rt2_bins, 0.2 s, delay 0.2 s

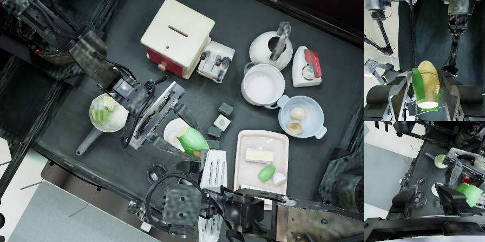R -177 -6 246, -21 66 -72, 93 35 5, 49. L -96 0 239, -21 -98 2, 98 -21 -1, 40. Camera -114 17 717, 10 5 -99, 46 -89 0

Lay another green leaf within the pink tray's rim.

0 149 117 145 114 128 89 50 128 128 129 128 128 128 255
